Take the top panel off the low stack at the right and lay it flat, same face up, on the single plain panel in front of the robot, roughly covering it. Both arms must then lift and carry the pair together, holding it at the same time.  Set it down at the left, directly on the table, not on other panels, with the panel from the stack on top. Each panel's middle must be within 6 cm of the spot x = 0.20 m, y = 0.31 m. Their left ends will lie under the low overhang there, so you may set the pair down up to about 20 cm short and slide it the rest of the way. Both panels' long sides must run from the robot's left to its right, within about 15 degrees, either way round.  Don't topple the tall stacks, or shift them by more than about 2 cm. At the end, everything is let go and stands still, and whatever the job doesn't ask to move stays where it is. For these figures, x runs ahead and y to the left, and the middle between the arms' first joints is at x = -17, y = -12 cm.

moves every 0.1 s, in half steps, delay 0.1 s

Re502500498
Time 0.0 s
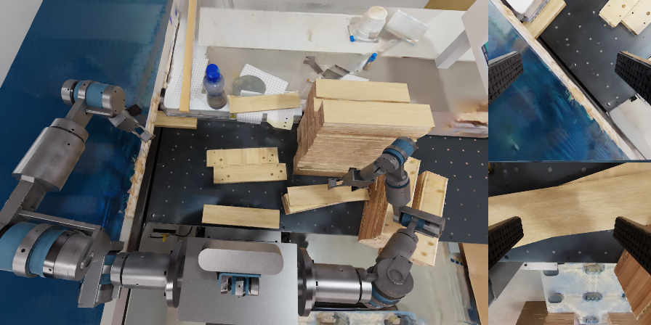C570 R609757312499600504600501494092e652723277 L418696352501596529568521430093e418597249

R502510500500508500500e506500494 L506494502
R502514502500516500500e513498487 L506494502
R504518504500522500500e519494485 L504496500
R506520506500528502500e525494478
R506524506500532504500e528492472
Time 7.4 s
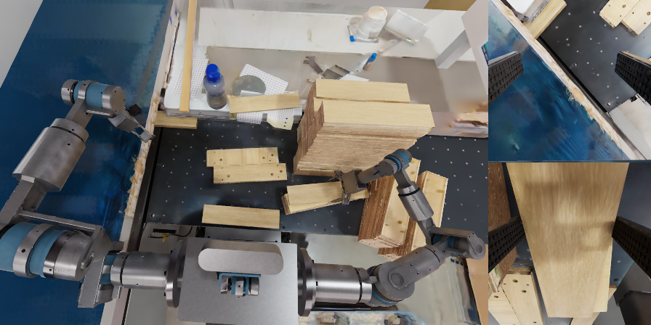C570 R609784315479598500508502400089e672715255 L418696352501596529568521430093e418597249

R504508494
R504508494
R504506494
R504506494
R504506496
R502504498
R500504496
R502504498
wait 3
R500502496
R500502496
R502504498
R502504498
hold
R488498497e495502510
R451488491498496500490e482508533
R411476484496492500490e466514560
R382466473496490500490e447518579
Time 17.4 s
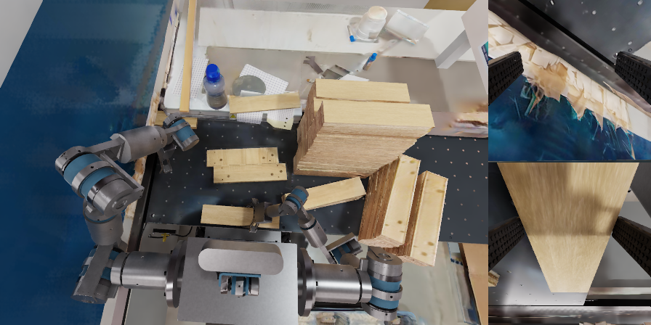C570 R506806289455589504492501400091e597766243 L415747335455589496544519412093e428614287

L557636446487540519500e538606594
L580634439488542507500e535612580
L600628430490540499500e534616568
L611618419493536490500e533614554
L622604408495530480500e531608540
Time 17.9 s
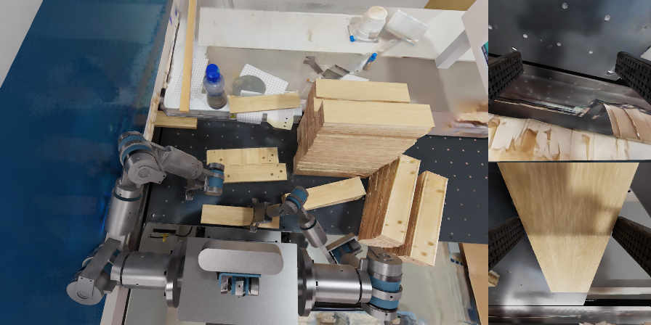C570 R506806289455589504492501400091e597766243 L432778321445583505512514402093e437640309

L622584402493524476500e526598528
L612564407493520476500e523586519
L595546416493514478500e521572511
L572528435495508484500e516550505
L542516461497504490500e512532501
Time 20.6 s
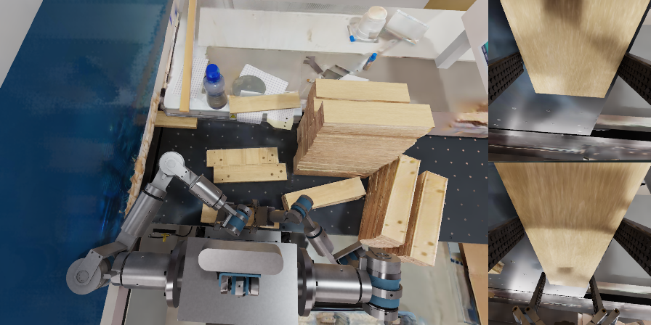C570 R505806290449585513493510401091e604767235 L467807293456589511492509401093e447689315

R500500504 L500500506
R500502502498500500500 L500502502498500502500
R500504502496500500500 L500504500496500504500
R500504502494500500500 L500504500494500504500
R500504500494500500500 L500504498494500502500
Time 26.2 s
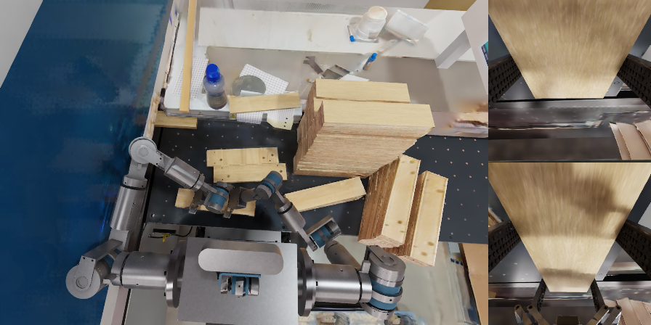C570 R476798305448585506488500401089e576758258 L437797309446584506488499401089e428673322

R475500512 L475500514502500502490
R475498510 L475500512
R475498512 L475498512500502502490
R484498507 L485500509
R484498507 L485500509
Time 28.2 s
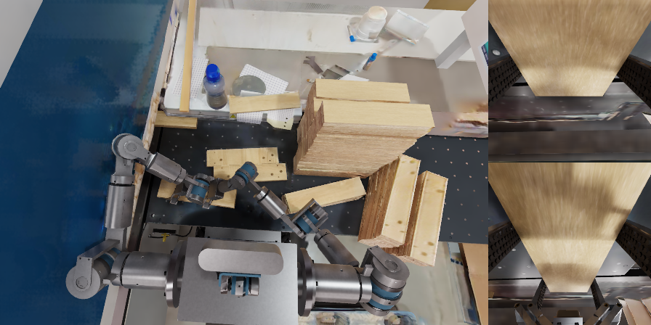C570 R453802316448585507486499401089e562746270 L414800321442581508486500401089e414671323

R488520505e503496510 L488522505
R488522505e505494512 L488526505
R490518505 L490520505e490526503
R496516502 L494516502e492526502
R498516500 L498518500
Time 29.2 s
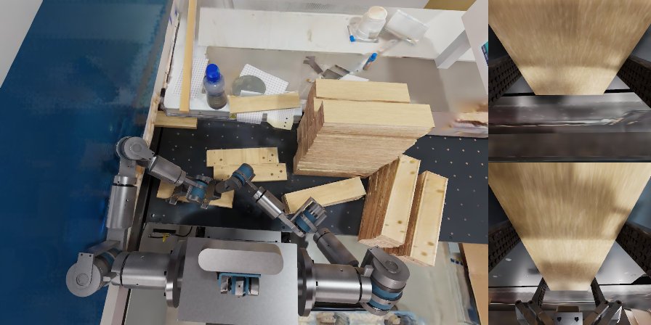C570 R449809317448585507486500401090e562746271 L410808322440580508486500401090e413679324

hold
hold
hold
R512500499500500502500 L500492500
R524500496500500504500 L500484500
R528500496500500504500 L500482500
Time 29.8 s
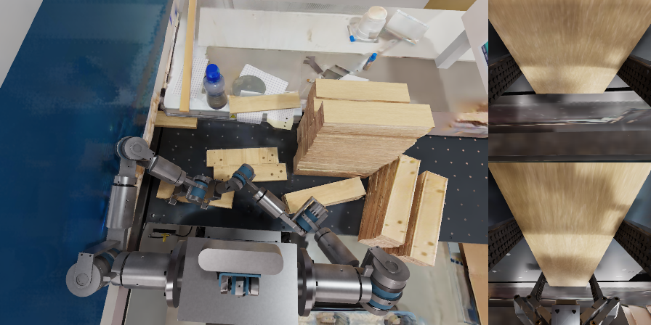C570 R450807317447584508487501401091e564746272 L410807322440579508486500401091e413678324

R528502496500500504500 L500484500
R528502496500500504500 L500484500e486494501
R526500496500500504500 L500484500e486496501
R526500498500500504500 L500486500
R528502498500500504500 L500484502
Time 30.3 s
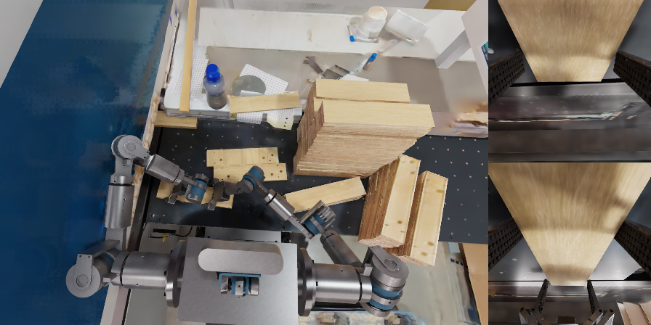C570 R457807316443582508487501401091e573752269 L410803322440579508486500401091e411676324

R528502496500500504500 L500482500
R528500496500502504500 L500482500
R528500496500502504500 L500484500
R526502496500500504500e536510496 L500486500
R526502498500500504500e536508498 L500484500
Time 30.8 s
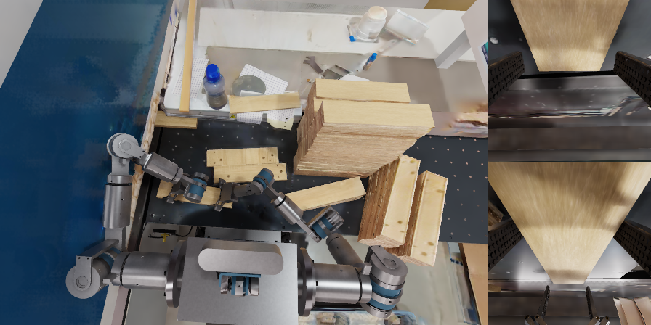C570 R464807315440580509487501401091e581756266 L410798322440579508486500401091e410672324

R528500498500500504500 L500484500
R528500496500500504500 L500484502
R528502496500500504500 L500484502
R526500496500500504500 L498484500
R524500496 L498486500
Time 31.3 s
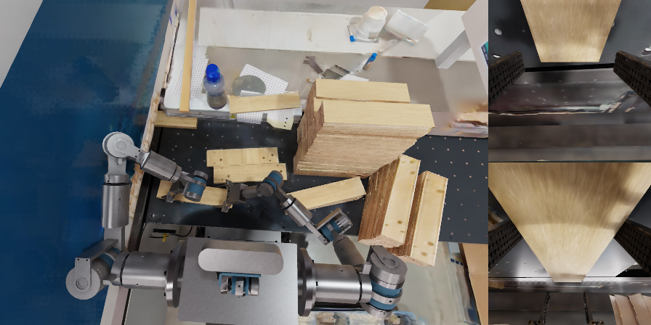C570 R471807314437577509487501401091e590758264 L410794323440579508486500401091e409669323

R514502499500500502500 L500490500
R512500499500500504500 L500492500e508482498
R516500499 L500490500e508480496
R518502499 L500490500
R516500497500500502500 L500492500
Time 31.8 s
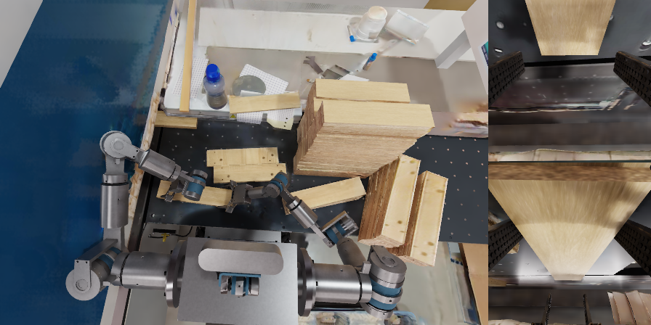C570 R476807313435576509487501401091e595760261 L410791323440579508486500401091e410665323

R514500497 L500492500
R512500499500500502500 L500492500
R510500499 L500492500
R510500499500500502500 L500494500
R508500499 L500496500e508484496
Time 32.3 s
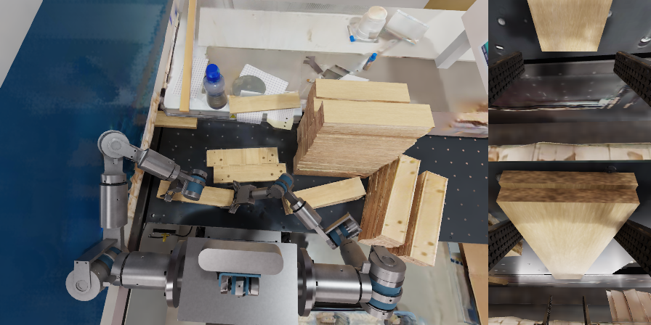C570 R479807313434575509487501401091e598761260 L410789323440579508486500401091e409664322

R508500499 L500496500e510482495
R506500498500500502500 L500494500
R506500500 L500496500
R506500500 L500496502
R506500500
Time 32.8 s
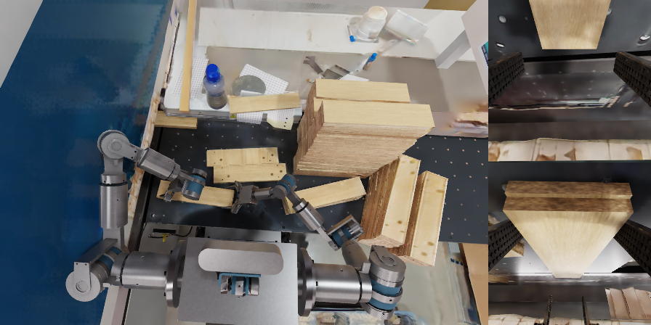C570 R481807312433574509487501401091e600761258 L410788323440579508486500401091e411661322

R506500500 L500498500
R506500500 L500496500
R504500500500500502500
R504500500 L500498500e508488498
R504500500500502500484 Le508488498
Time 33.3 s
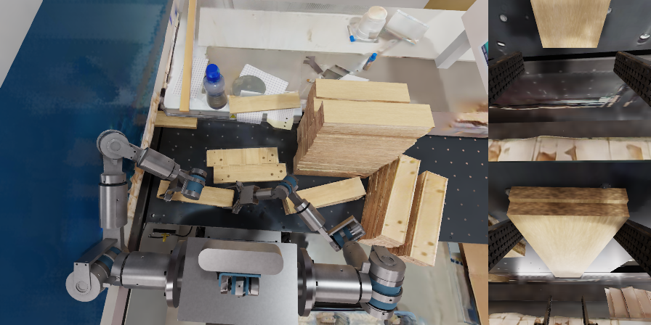C570 R482807312432573509487501401091e602761258 L410787323440579508486500401091e411661322

R500500500500500500484
R500502500500500500486
R500500500500500500486
R500500500500500500486
R500496500 L500494500
R500490500 L500490500
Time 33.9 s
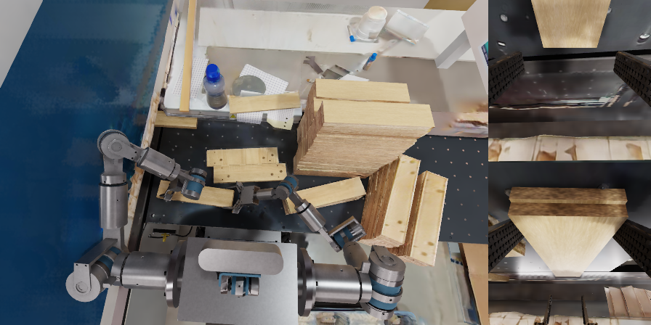C570 R482807312432573509487501401089e602761257 L410787323440579508486500401091e411659321

R500494500 L500494500
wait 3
R496498500
R490500501
R490500501
R490500501
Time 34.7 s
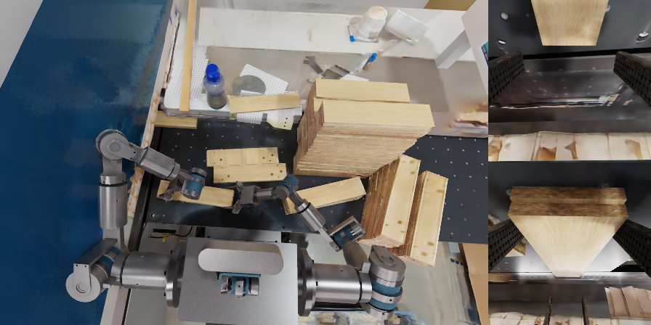C570 R482806312432573509487500401089e602761258 L410786323440579508486500401091e411658321

R492500501
R492498501
R492500501
R494500500
R494500500
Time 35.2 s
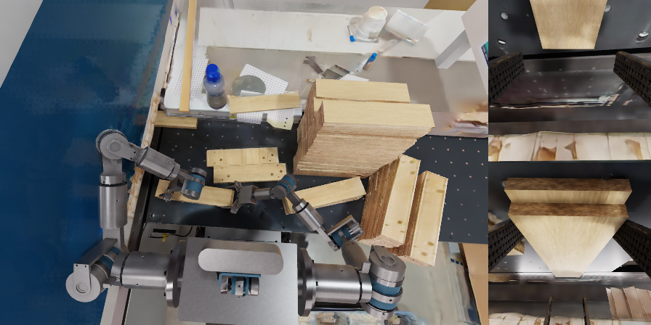C570 R480806313433573510487501401089e600761258 L410786323440579508486500401091e411658321

R494500500
R496500500
R496500500
R494500500
R494500500
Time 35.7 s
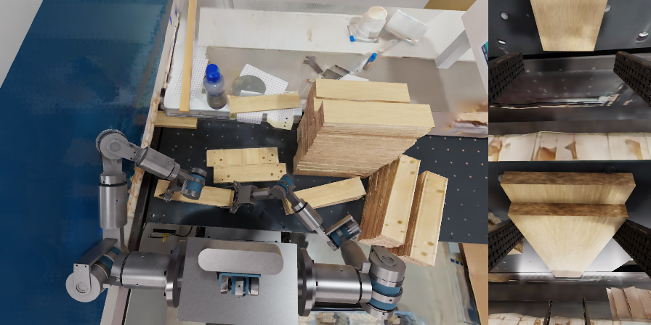C570 R479806313433573510487501401089e599761258 L410786323440579508486500401091e411658321

R496500500
R496500500
R494500500
R494500500
R496498500
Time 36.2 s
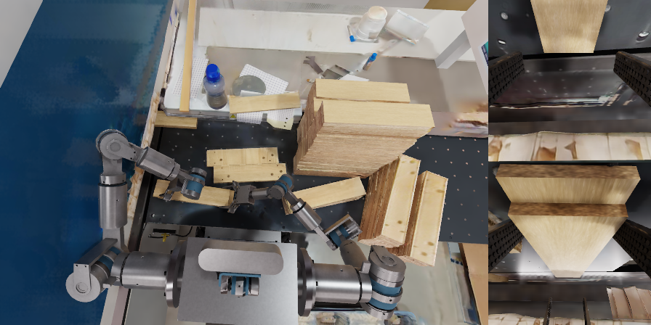C570 R478807313433573510487501401089e598761259 L410786323440579508486500401091e411658321

hold
hold
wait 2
R500500500500498500514
R500500500500498500505
hold
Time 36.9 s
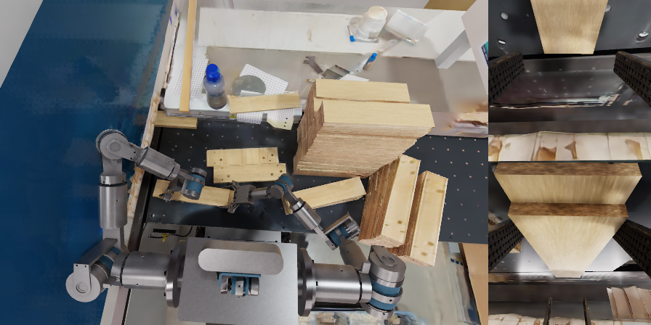C570 R477806313433573509487500401089e598761259 L410786323440579508486500401091e411658321

hold
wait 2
R508502499
R518504497
R520504497
R518504499
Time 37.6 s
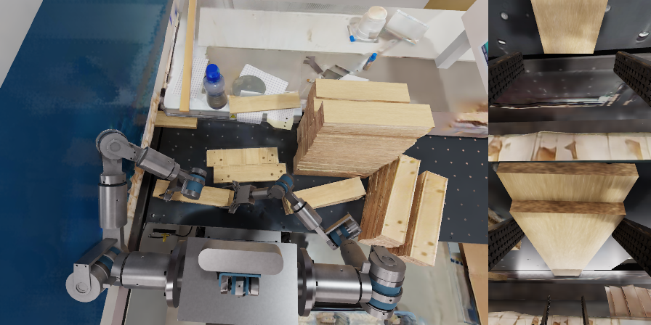C570 R478806312432573509488501401091e599761259 L410786323440579508486500401091e411658321

R516504499
R514504497500502500500
R514502497
R510502499
R508504499
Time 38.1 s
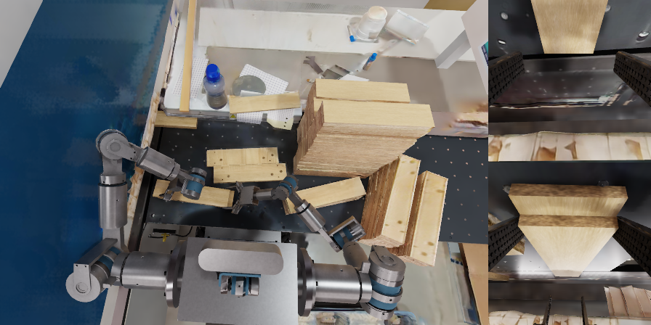C570 R482806312432573510487501401091e602762257 L410786323440579508486500401091e411658321

R510502499
R510502497
R508502498
R508502499
R506502500
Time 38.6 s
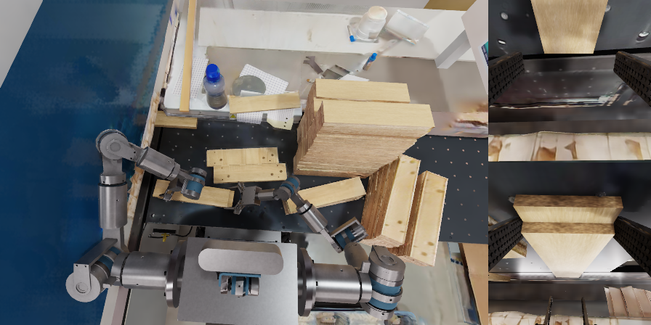C570 R484807312432573510487501401091e604762256 L410786323440579508486500401091e411658321

R506502500
R506502500
R504500500
R504500500
R506502500
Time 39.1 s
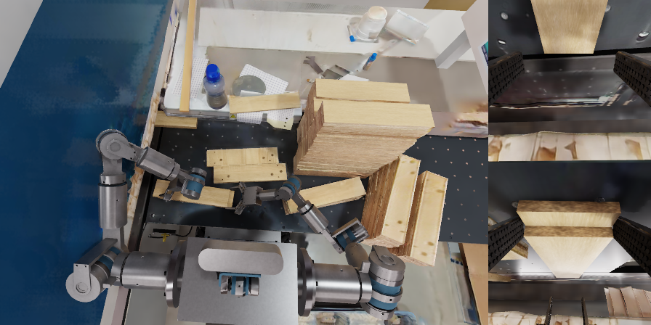C570 R485807312432573510487501401091e605762256 L410786323440579508486500401091e411658321

R506502498
R506502498
R504502500
R504502500
R506500500
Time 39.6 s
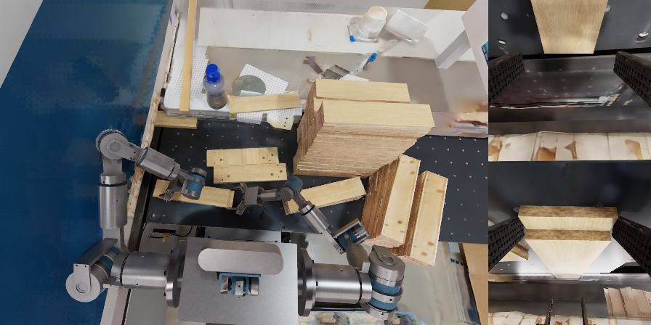C570 R487807311432573510487501401091e606762255 L410786323440579508486500401091e411658321

R506500500500502500500
hold
R502502500498500500484
R500502500498500500484
R500500500500500500486
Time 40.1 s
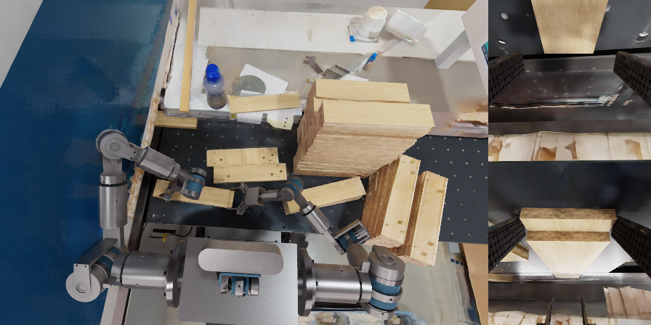C570 R487807311432572510486501401089e607762255 L410786323440579508486500401091e411658321

R500500500500500500486
R500500500500500500487
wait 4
R490498503
R478494503
R478494503
R474498502
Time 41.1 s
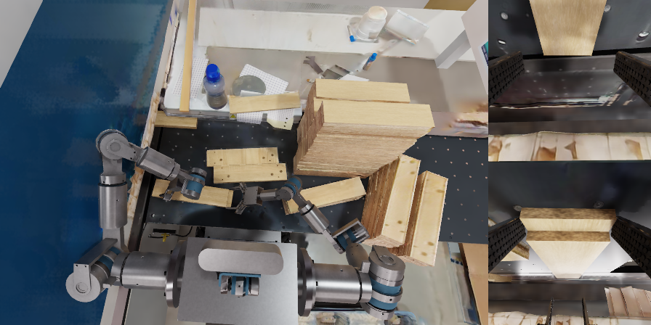C570 R486807312432573510486501401089e605762256 L410786323440579508486500401091e411658321

R472500504
R472498504
R472498504
R472498504
R472498504
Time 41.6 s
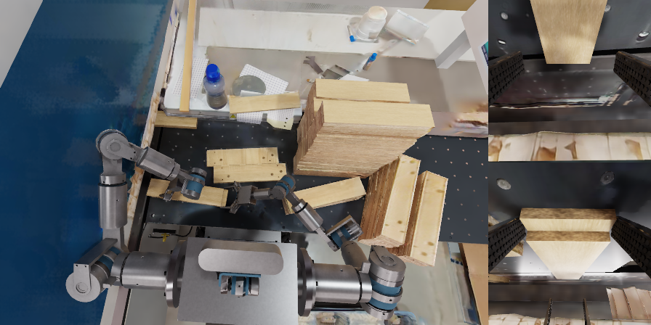C570 R479807313433573510486500401089e600761258 L410786323440579508486500401091e411658321

R474498504
R474498504
R472498504
R470498504
R472500504
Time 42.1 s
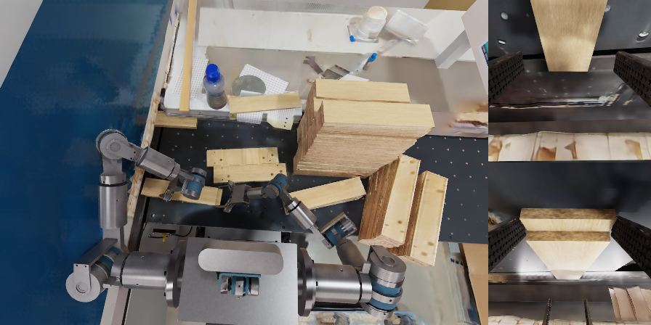C570 R471807314433573510486500401089e593760260 L410786323440579508486500401091e411658321

R472500504
R472498504
R472498504
R474500506
R474500508
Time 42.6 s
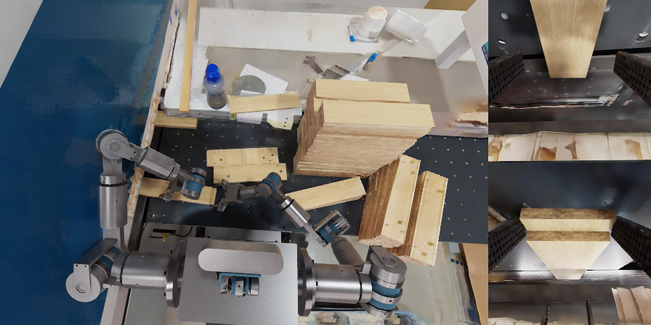C570 R465807315433573510486500401089e587759262 L410786323440579508486500401091e411658321

R473498510500498500490
R473498510
R472500508
R478500505
R481498511500496500490e490484525
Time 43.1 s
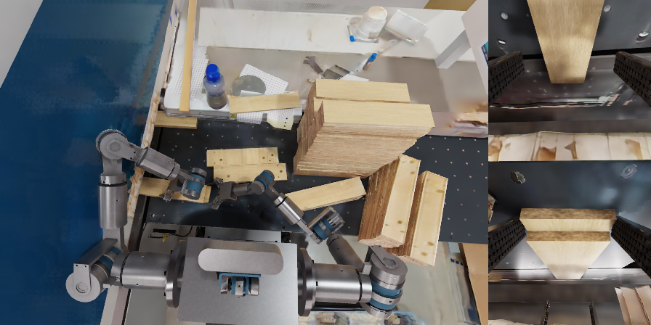C570 R458807317433573509487500401089e581756265 L410786323440579508486500401091e411658321

R479498517e488480533
R479500519500496500490
R479500519
R483498515500498500490
R487500515500496500490
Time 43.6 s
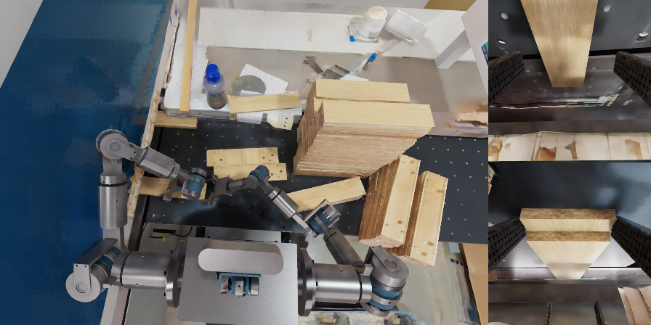C570 R452807321432573507490500400089e576752271 L410786323440579508486500401091e411658321

R489504521500496500490
R489502519
R493500508500498500514e499488518
R498500502500498500505e505492514
hold
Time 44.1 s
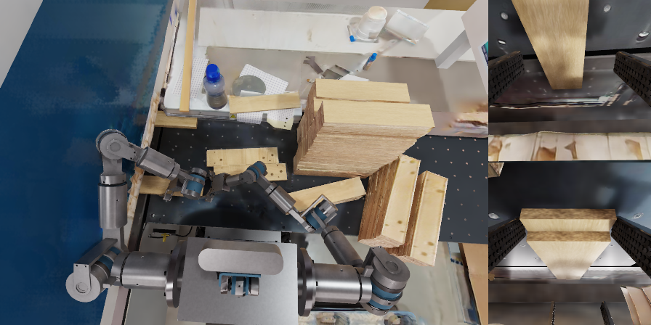C570 R449807325432573505493500400089e573748275 L410786323440579508486500401091e411658321

hold
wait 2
R506488500
R510478499
R512476499
R514478501
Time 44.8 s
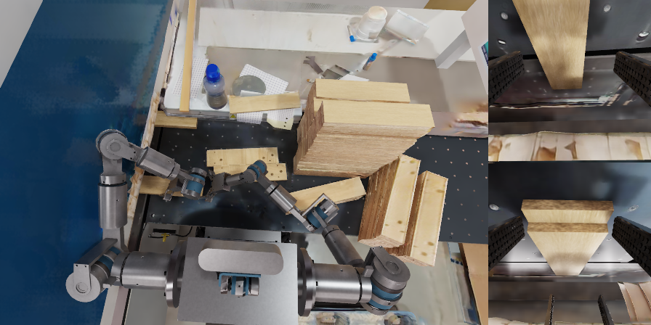C570 R449804324431573504494500400091e575748276 L410786323440579508486500401091e411658321

R514476501
R512476499
R512476499
R514476501e521494517
R508488501e517494513
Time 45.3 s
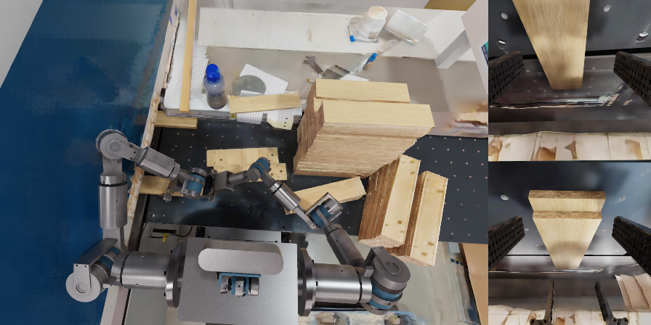C570 R453797324431573504494500400091e578748277 L410786323440579508486500401091e411658321

hold
hold
hold
hold
hold
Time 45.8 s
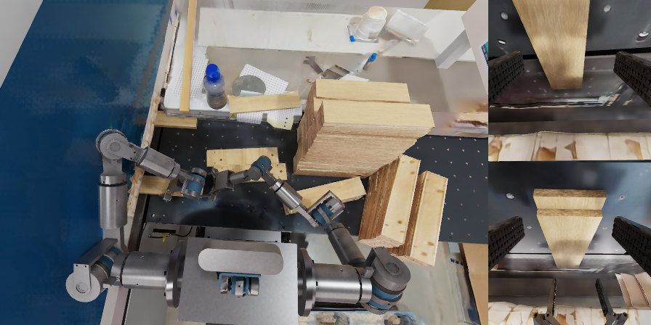C570 R454796325431573505494501400091e579747279 L410786323440579508486500401091e411658321

hold
hold
hold
hold
hold
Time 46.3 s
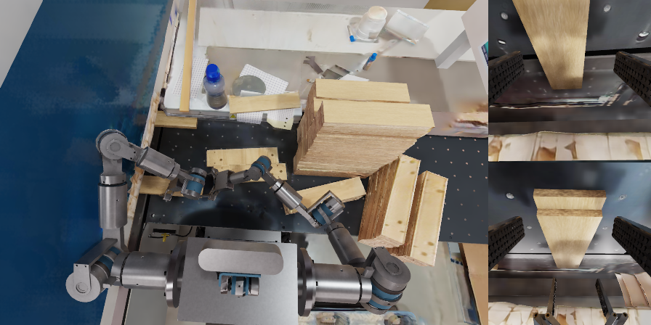C570 R454796325431573505494501400091e579747279 L410786323440579508486500401091e411658321

hold
hold
hold
hold
hold
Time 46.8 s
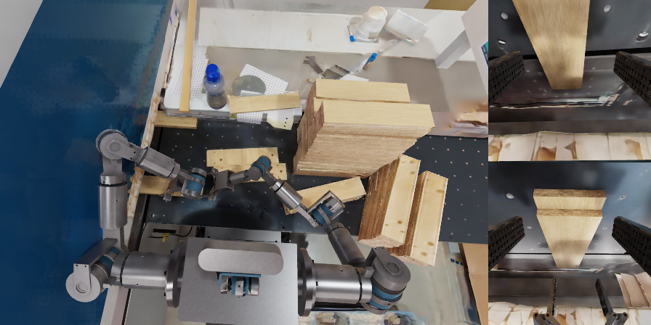C570 R454796325431573505494501400091e579747279 L410786323440579508486500401091e411658321

done
